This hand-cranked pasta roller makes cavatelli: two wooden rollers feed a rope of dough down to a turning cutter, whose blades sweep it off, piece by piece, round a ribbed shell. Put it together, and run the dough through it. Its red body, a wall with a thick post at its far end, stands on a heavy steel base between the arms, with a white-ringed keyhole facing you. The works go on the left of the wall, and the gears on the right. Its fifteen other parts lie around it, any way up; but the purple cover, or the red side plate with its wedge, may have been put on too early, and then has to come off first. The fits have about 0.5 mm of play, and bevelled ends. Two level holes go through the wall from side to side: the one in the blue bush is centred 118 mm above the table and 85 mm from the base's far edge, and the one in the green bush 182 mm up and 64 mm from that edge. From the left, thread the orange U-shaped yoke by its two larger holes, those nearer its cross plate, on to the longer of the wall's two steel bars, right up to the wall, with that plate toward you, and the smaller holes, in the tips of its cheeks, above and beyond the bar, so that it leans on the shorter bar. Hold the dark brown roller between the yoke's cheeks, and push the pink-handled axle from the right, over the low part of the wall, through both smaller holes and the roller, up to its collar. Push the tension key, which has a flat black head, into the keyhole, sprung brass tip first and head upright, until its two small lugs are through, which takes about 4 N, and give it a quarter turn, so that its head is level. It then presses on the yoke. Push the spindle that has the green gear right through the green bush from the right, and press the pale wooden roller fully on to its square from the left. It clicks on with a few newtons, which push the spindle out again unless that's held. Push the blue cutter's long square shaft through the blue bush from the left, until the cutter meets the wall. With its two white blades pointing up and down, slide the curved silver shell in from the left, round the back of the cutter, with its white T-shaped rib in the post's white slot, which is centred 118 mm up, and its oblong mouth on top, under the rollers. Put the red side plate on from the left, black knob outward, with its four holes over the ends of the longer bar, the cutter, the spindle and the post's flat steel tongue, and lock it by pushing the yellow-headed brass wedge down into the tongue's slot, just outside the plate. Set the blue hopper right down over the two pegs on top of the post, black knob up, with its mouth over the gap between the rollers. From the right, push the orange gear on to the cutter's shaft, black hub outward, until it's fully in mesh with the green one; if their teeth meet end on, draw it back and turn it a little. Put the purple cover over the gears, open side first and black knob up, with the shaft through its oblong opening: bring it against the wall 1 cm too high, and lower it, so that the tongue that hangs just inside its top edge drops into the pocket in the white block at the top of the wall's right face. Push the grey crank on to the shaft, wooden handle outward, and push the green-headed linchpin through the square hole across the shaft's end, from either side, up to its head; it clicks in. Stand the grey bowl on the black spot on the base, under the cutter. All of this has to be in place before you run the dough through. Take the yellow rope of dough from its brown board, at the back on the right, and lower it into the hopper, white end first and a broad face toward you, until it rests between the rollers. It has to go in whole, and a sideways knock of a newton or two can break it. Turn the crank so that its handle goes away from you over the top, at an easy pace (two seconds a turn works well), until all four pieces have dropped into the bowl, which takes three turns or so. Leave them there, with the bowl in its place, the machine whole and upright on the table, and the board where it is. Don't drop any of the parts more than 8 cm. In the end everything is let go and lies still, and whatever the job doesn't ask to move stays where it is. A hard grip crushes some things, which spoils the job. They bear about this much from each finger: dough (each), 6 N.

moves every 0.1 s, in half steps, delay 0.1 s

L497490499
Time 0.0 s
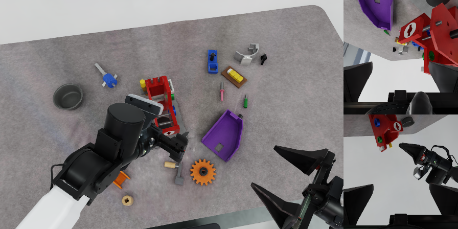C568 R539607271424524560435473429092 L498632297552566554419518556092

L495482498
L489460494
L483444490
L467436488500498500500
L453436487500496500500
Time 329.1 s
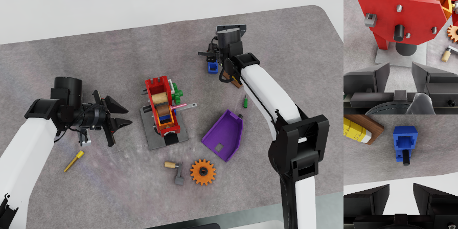C568 R541669383502567574400495506038 L465659314564573523540494408035

L448530469477480533500
L446530468474480532500
L443532467473480533500
L439530467474482532500
L436532466475482534500
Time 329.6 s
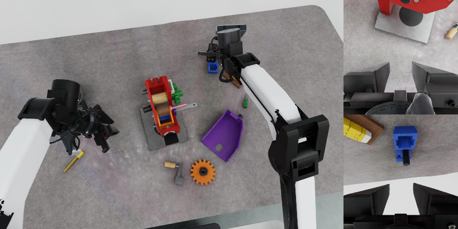C568 R541669383502567574400495506038 L454664308542589517553490416035

L433532465473482535500
L434530467473482535500
L434530467473480535500
L432530466473480535500
L431532468473482535500
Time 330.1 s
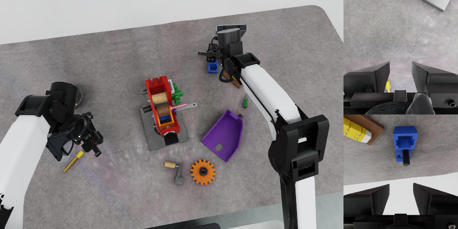C568 R541669383502567574400495506038 L440670301517598503566491426035

L429534471475482534500
L433538474478484535500
L436540477478486535500
L456528483484490524500
L468530485489494515500
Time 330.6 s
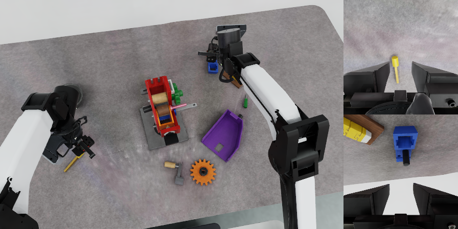C568 R541669383502567574400495506038 L426678296495599488576496435035

L473534487493494514500
L475536487493496514500
L482532488495498509500
L487528490496498506500
L490526491496498506500
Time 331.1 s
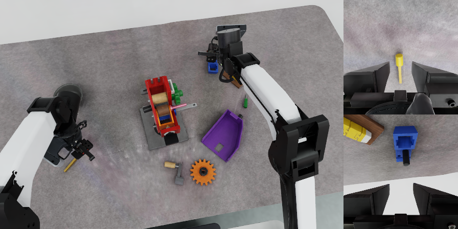C568 R541669383502567574400495506038 L422684295489598485578498437035

L490522491496500506500
L490520491496500506500
L490520491498500505500
L489522489
L490518491495500504500
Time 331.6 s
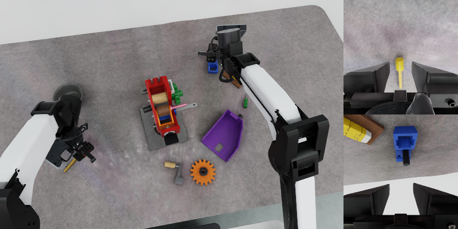C568 R541669383502567574400495506038 L421689294489598484578499438035

L491512493
L492508492
L494506492
L494506492
L494506492
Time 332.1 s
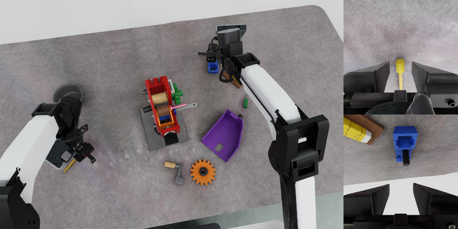C568 R541669383502567574400495506038 L421690294489598484578499438035

L494504492
L494504492
L495504493
L498504494
L498502494
hold
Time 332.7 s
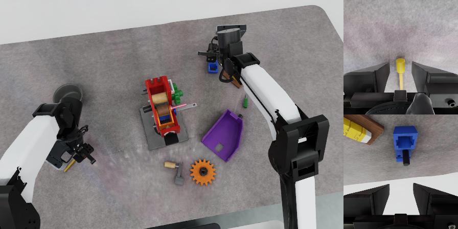C568 R541669383502567574400495506038 L420691293488598483578499437035

hold
hold
hold
L500498500501500502465
L500498500500500500465
L501498502502498499480
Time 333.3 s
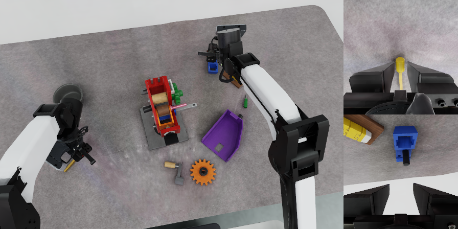C568 R541669383502567574400495506038 L420691293487598482578499437017

L501498502502498499487
L501500502502500499487
L501500502502500499487
hold
hold
hold
